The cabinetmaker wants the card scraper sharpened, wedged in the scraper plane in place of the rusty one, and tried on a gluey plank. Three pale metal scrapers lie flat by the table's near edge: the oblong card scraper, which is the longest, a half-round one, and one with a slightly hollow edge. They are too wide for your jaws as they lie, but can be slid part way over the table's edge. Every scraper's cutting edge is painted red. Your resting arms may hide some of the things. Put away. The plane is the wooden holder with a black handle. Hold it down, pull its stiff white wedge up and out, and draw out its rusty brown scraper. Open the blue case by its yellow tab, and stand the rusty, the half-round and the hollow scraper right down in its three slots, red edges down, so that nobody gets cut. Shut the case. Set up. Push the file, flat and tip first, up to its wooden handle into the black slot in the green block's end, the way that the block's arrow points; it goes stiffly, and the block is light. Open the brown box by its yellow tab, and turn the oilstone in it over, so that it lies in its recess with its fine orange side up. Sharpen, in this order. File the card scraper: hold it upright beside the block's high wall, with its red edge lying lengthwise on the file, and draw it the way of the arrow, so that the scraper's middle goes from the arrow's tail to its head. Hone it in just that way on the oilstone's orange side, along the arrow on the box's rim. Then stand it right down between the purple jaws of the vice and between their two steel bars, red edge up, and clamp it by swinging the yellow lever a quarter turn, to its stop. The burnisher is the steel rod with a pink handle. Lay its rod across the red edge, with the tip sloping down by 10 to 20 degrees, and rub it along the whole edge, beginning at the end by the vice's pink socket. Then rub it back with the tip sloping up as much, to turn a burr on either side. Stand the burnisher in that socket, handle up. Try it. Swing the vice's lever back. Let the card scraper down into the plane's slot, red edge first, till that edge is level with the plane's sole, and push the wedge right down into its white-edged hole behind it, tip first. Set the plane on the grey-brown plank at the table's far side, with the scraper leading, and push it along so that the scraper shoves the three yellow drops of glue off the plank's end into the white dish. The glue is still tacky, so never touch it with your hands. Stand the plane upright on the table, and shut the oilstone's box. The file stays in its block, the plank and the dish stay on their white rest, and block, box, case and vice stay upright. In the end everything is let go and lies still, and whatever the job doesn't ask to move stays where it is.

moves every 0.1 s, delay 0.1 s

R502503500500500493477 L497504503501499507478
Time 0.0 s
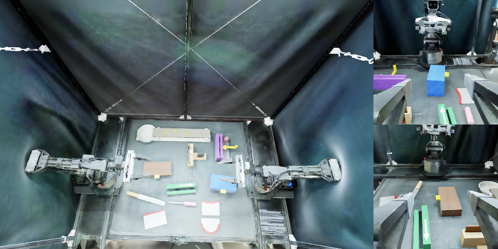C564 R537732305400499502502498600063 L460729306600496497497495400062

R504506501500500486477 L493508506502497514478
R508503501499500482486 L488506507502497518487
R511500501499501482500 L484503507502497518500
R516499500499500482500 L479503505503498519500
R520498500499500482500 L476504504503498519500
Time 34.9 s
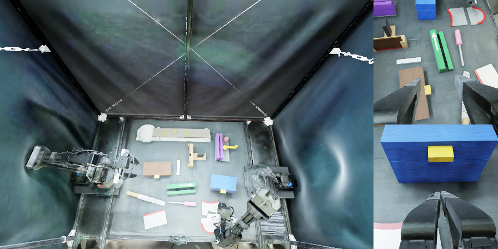C564 R552793277515543589599499484000 L446733302578562493491501400039

R501494502 L503512499501501504500
R502493502 L504512499501500504500
R501494501 L504512499501500504500
R500495500 L504512499501501504500
R500496500 L504512499501501504500
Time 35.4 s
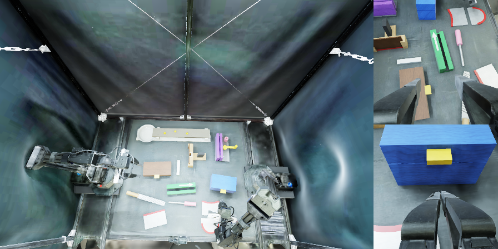C564 R552792277515542590599499484000 L446733302578562493491500400039

R499496500 L504512499501501504500
R499496500 L504513500501501505500
R500497501 L504513500501500505500
R500498501 L504512500501500504500
R500498500 L504512500502501504500
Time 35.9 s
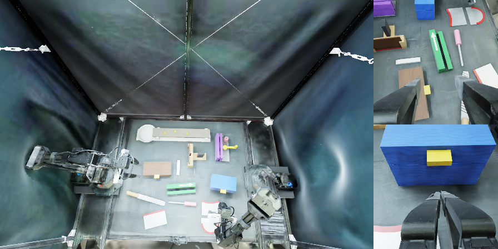C564 R552792278515542590599499484000 L446733302578562493491500400039

L504512500502501504500
L504512500501501504500
L504512499501501504500
L504512499501500504500
L504512500501500504500
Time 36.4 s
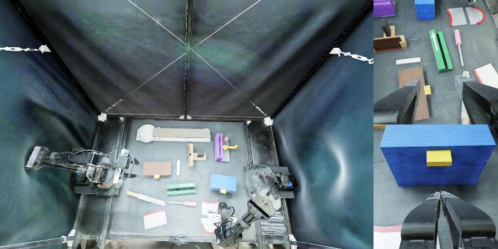C564 R552791278515542590599499484000 L446733302578562493491500400039

L504513500502500505500
L504513499502501505500
L504512498501501504500
L504512499501501504500
L504512499501501504500
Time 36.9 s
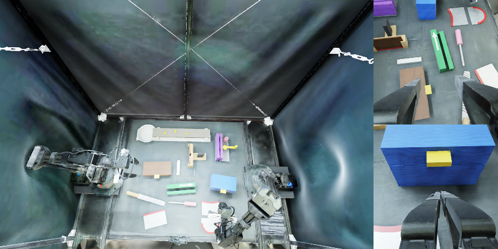C564 R552791277515542589599500484000 L446733302578562493491501400039

R500502507 L504512499501501504500
R501503514 L504512499501501504500
R502504518 L504512499501501504500
R502505520 L504513500501500505500
R501505519 L504512500501500504500
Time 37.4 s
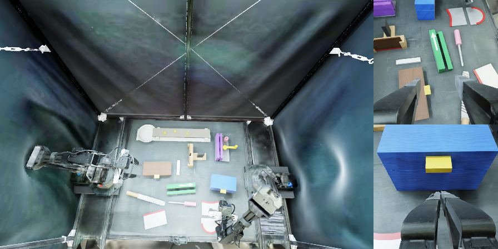C564 R553792281514542590599500485000 L446733302578562493490500400039

R501504518 L504512500502500504500
R501502512 L504512500501501504500
R500501506 L504512499501501504500
R499499503499501500500 L504512499501500504500
R499498502 L504513500501500505500
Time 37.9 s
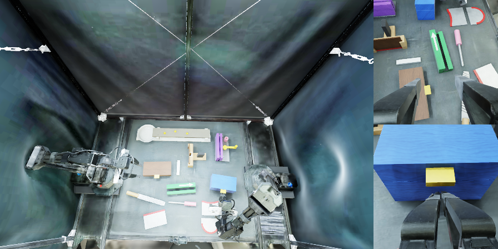C564 R554793286514542590599500485000 L446733302578562493491500400039

R500491503496501501500 L504513499501501505500
R501485504494501501500 L504512499501501504500
R500482506491501501500 L504512500501501504500
R500482507491501500500 L504512500502500504500
R501483509491501500500 L504512501502500504500
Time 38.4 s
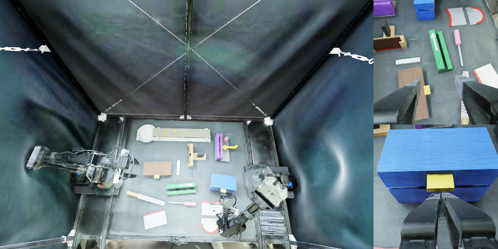C564 R553787286512550586599501485000 L446733302578562493491500400039

R502483510490501500500 L504512500501501504500
R502484512490501500500 L504512499501501505500
R501485513490501501500 L504513500501500505500
R502486514491501501500 L504512500501500504500
R502487515490501500500 L504511499501500504500
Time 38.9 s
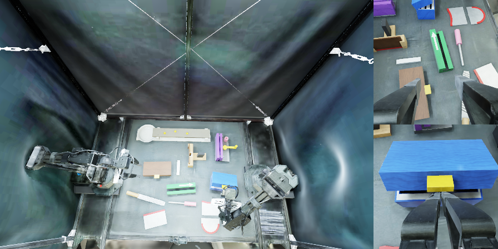C564 R554779290511563577599501485000 L446733302578562493491500400039

R502488516490501500500 L504512499501500504500
R502490517490501500500 L504512499501501504500
R502491518491501501500 L504512499501501504500
R502492518491501501500 L504512499501501504500
R502494519490501500500 L504512500501501504500
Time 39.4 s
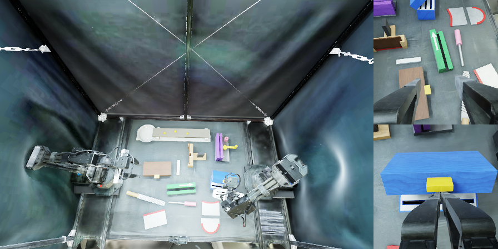C564 R555773297509574567599501485000 L446733302578562493491500400039

R502496519490501500500 L504512500501501504500
R502497520490501500500 L504512500501500504500
R502498520490500500500 L504512501502500504500
R502500520490500500500 L504512500502500504500
R502502520490501501500 L504512499501501504500
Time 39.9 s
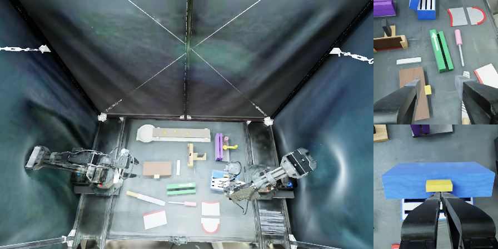C564 R557770305508584554599501485000 L446733302578562493491501400039

R502504521490501501500 L504512498501501504500
R502505521489501500500 L504513499501501505500
R500505514493501500500 L504513500501500505500
R500506512494501500500 L504512500501500504500
R500507510494499499500 L504512500501501504500
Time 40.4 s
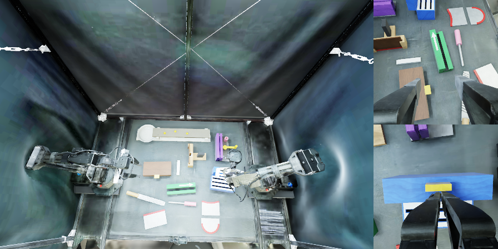C564 R558770313506591542599501484000 L446733302578562493491500400039

R500507513493500499500 L504512499501501504500
R499505509495501499500 L504512500501500504500
R499506507496501500500 L504513500501500505500
R499507506496500499500 L504512499501500504500
R499507508496500499500 L504512499501500504500
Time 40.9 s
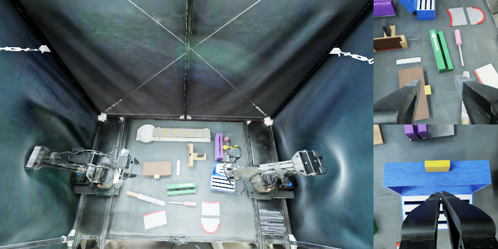C564 R559772316505594534599501484000 L446733302578562493491500400039

R499507509496500499500 L503512499502501504500
R499507509496500500500 L504513499502501505500
R499505506497501500500 L504512499501501504500
R499504504 L504512499501501504500
R498504502 L504512499501501504500
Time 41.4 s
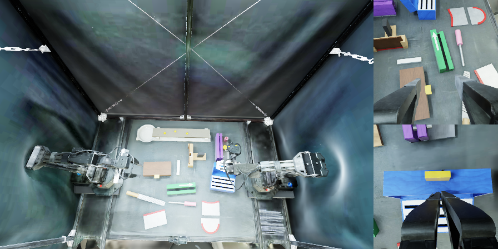C564 R559773319504595530599501484000 L446733302578562493491500400039

R498504501 L504513500501501505500
R498504501 L504512499501501504500
R498504502 L504512500501500504500
R498504502 L504512500502500504500
R497503502 L504513500502500505500
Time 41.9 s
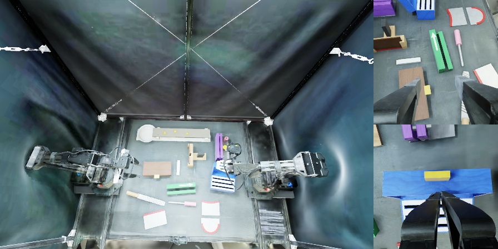C564 R559773319504595529599501484000 L446733302578562493491500400040

R497503502 L504513499501501505500
R497503502 L504512498501501504500
R497503502 L504512499501501504500
R498504502 L504512499501501504500
R497503501 L504512500501500504500
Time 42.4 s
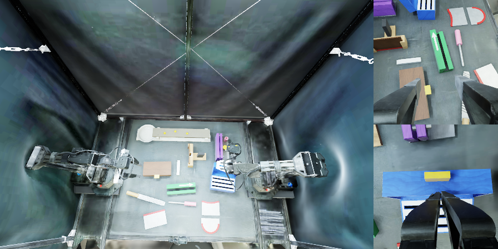C564 R559773319504596529599501484000 L446733302578562493491500400040

R498501501 L504512500501500504500
L503512500501500504500
L504512500501501504500
L504512499501501504500
L504512500501500504500
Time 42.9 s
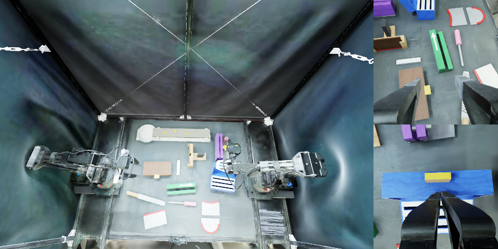C564 R559774319505596529599500484000 L446733302578562493490500400040

L504512500501500504500
L504513500501500505500
R498499500 L504513500501500505500
L504512500501501504500
L504512499501501504500
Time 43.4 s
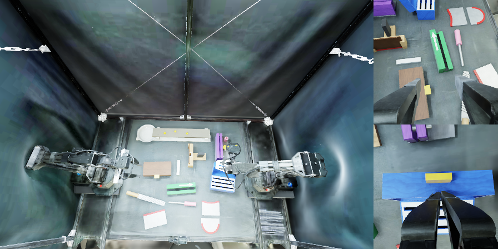C564 R559774319505596529599500484000 L446733302578562493491500400040

L504512500501500504500
L504512500502500504500
L504512499502500504500
L504513499501501505500
L504512499501501505500
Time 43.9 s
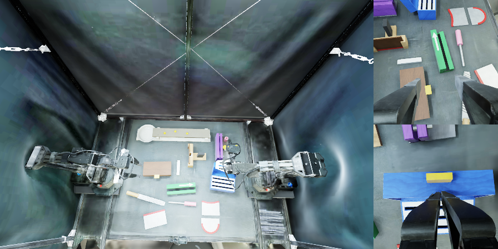C564 R559774319505596529599500484000 L446733302578562493491501400040

L504512500501501504500
L504512500501501504500
L504512500501500504500
L504512500501500504500
L504512500501500504500
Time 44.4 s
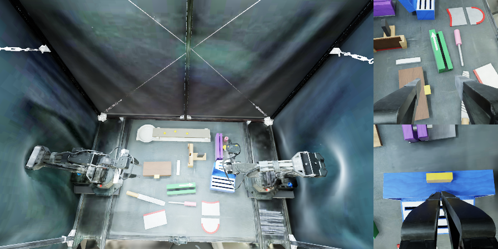C564 R559774319505596529599500484000 L446733302578562493491500400040

L504512499501501504500
L504512499501501504500
R497478498500500499530 L504512499501501504500
R494457496499500499530 L504512500502500504500
R482460498497499499522 L504513500502500505500
R471472502495498499505 L504512500502501504500
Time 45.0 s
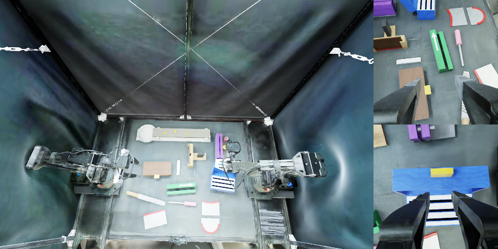C564 R557766319506596528599499484027 L446733302578562493491500400040

R463483505495498499500 L504512499501501504500
R461490509494498499500 L504512499501501504500
R460495512494497500500 L504512499501501504500
R461497514494498500500 L503512500501500504500
R475498509496499500500 L504512500501500504500
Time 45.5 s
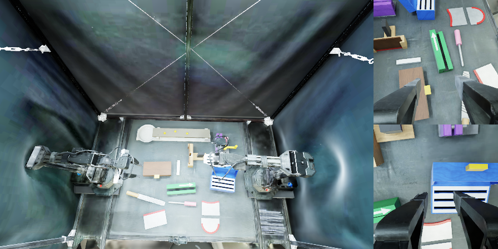C564 R541760322506598520599496489029 L446733302578562493491500400040

R475502510496499501500 L504513500501500505500
R471505512496498501500 L504513500501501505500
R465508516495498502500 L504512500501501504500
R476505511496499502500 L504512500501500504500
R477508511497498502500 L504512500501500504500
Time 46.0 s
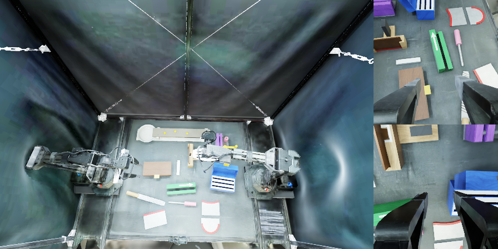C564 R528763328506599514600495492029 L446733302578562493490500400040

R473512513496498502500 L504512499502500504500
R469515516495497502500 L504512499501501504500
R479509512497499502500 L504512498501501504500
R480511512498499503500 L504512500501501504500
R478515514497498503500 L504512501501500504500
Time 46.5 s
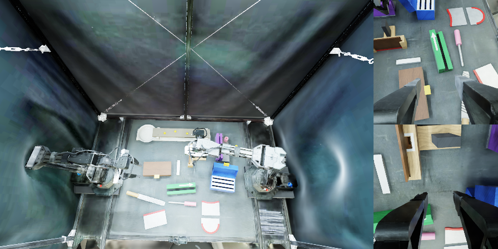C564 R518769334505600508600495495029 L446733302578562493490500400040

R476519517497498503500 L504513500501500505500
R483512514497500503500 L504513500501500505500
R486509511498500503500 L504512500501500504500
R488508509498499503500 L504512500501501504500
R489507509499499503500 L504512500501501504500
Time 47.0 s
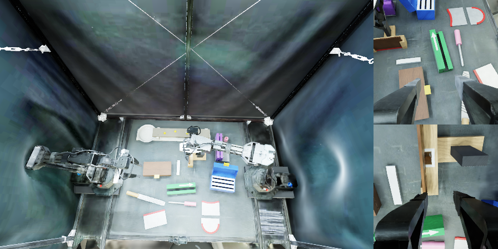C564 R510778340503600504600497498029 L446733302578562493491500400040

R490505508 L504512500501500504500
R492502507 L504513500502500505500
R493500506499500502500 L504512500501500504500
R494500505 L504512499501501504500
R494499505 L504512499501501504500
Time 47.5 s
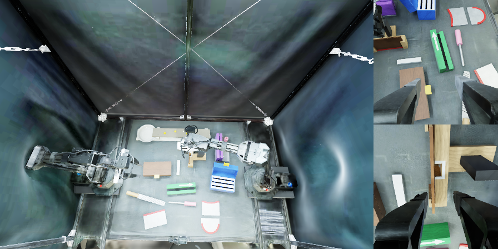C564 R507783343503600502600498498029 L446733302578562493491500400040

R494499504500500503500 L504512499501501504500
R494498503500499503500 L504512500501500504500
R495496503 L504513500502500505500
R496494501 L504513500502501505500
R498493500 L504512499501501504500
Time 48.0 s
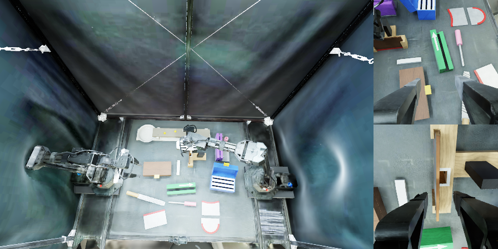C564 R506785345502600501600498499029 L446733302578562493491500400040

R498493499 L504512499501501504500
R498493500 L504512499501501504500
R498492500 L504512500501501504500
R498492499 L504512500501500504500
R498492499 L504513500501500505500
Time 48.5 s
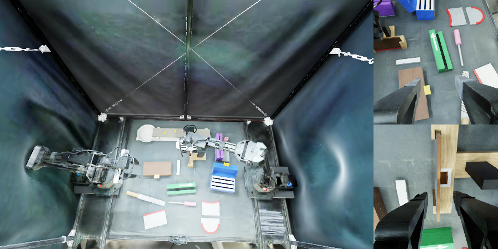C564 R506785345502600501600498499029 L446733302578562492490500400040

R498492499 L504513500502500505500
R498492499 L504512500501500504500
R498492499 L504512499501501504500
R498492500 L504512499501501504500
R498493500 L504512499501501504500
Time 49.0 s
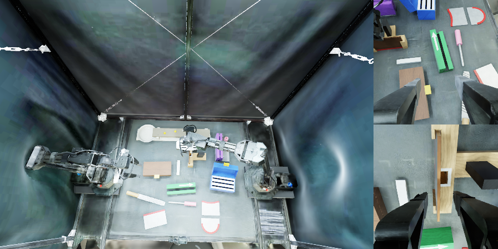C564 R506785345502600501600498499029 L446733302578562493491500400040

R499493501 L504512500501501504500
R498493500 L504512500502500504500
R499494500 L504513500502500505500
R499493501 L504513500501501505500
R499493500 L504512499501501504500
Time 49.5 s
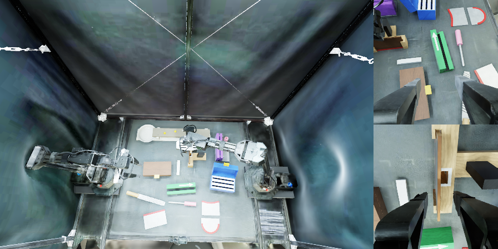C564 R506785345502600501600498499029 L446733302578562493491501400040

R499493500 L504512500501500504500
R499494500 L504512500501500504500
R499494500 L504512499501500504500
R499494500 L504512499501501504500
R500495500 L504512499501501504500
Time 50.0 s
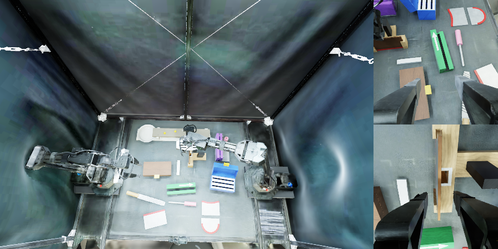C564 R505784345501600502600499499029 L446733302578562493491500400040

R499497500 L504512499501501504500
R500499499 L504513500502501505500
L504513500501501505500
L504512500501501504500
L504512500501500504500
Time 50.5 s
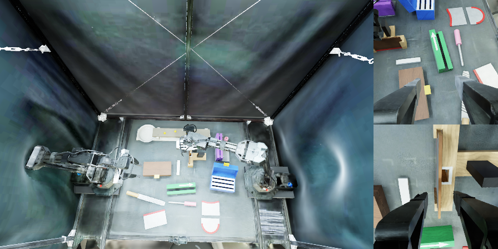C564 R505784345500600502600500499029 L446733302578562493490500400040

L504512500502500504500
L504512499502500504500
L504512499501501504500
L504512499501501505500
L504512499501501505500
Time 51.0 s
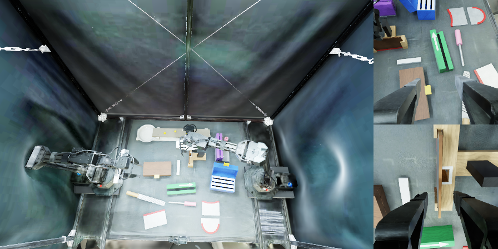C564 R505783345500600502600500499029 L446733302578562493491501400040

L504512500501500504500
L504511500501500504500
L504511500501500504500
R501508500 L504511499501501504500
R501513500 L504511499501501504500
R501516500 L504511499501501504500
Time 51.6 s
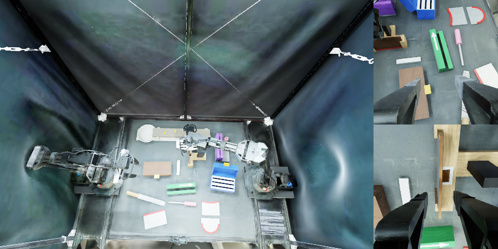C564 R505784345499600502600501499029 L446733302578562493491500400040

R502514500 L504511500501500504500
R502514499 L504511500501500504500
R503516499 L504511500502500504500
R502517499 L504511500501500504500
R502518499 L504511499501501504500
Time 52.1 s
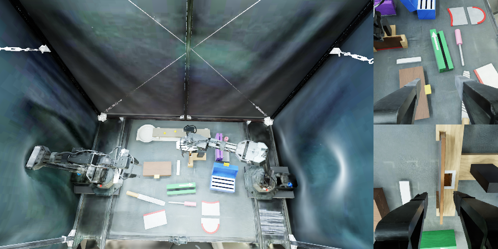C564 R505787345498600503600502499029 L446733302578562493491500400040

R503518499499500497500 L504511499501501504500
R503517499498500497500 L504511500501501504500
R503514499 L504511500502501504500
R503512499 L504511501501500504500
R503510500 L504511501501500504500
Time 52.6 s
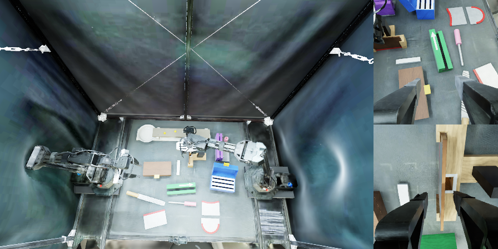C564 R505789345498600502600502499029 L446733302578562493490500400040

R503510500 L504511500501500504500
R502509500 L504511500501500504500
R503510500 L504511500502500504500
R503510500 L504511500501500504500
R503509500 L504511499501501504500
R503510500 L504511499501501504500
R503510500 L504511500501501504500
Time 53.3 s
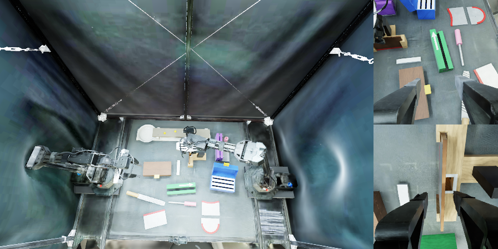C564 R505790345498600502600502499029 L446733302578562493491500400040

R503509500 L504511500501501504500
R503509500 L504511500501500504500
R503509499 L504511500502500504500
R503509500 L504511500501500504500
R503509500 L504511499501501504500
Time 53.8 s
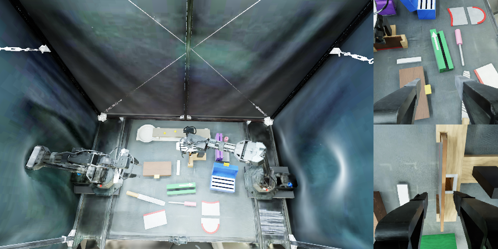C564 R505790345498600502600502499029 L446733302578562493491500400040

R504510500 L504511499501501504500
R504512499 L504511499501501504500
R504513499 L504511500502500504500
R504513500 L504511500502500504500
R503509501 L504511500501501504500
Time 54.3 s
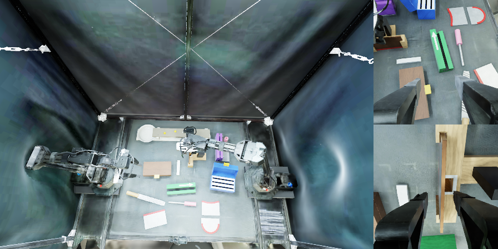C564 R505791345498600502600502499029 L446733302578562493491500400040

R502505500 L504511499501501504500
R502505500 L504511499501501504500
R501505500 L504511500501500504500
R500505501 L504511500501500504500
R499505501 L504511500501500504500
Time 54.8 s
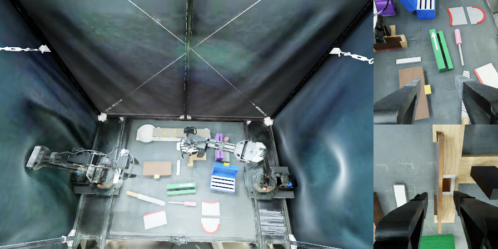C564 R506791344500600501600500499029 L446733302578562493491500400040

R500505502 L504511499501501504500
R500505501 L504511499501501504500
R499505501 L504511500501500504500
R500505501 L504511500501500504500
R500505501 L504511500501500504500
R500505502 L504511499501501504500
R500505502 L504511499501501504500
R500505501 L504511500501500504500
R500505501 L504511500502500504500
R499507501 L504511500501500504500
R499509502 L504511500501501504500
R499509502 L504511499501501504500
R500508502 L504511500501501504500
R500507501 L504511500502500504500
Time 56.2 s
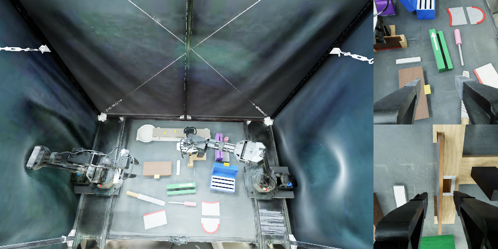C564 R505791344500600501600500499029 L446733302578562493491500400040

R499506501 L504511500502500504500
R500507502 L504511500501500504500
R500506501 L504511499501501504500
R500506501 L504511499501501504500
R500506501 L504511500501501504500
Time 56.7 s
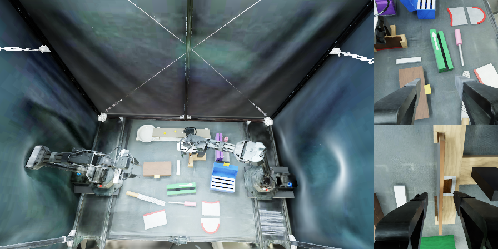C564 R505791345499600501600501499029 L446733302578562493491500400040

R501506501 L504511500501501504500
R500506502 L504511501501500504500
R500506502 L504511500501500504500
R500506501 L504511500502500504500
R500506501 L504511500501500504500
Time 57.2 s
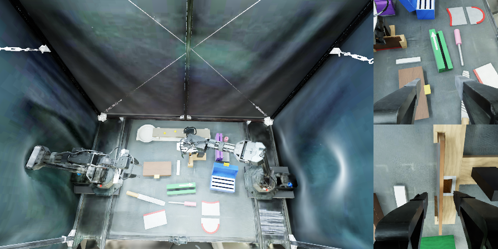C564 R505791345499600501600501499029 L446733302578562493491500400040

R500506501 L504511499501501504500
R500506501500500499470 L504511499501501504500
R500506502500501499470 L504511499501501504500
R500506501500501499483 L504511500501500504500
R501506501 L504511500502501504500
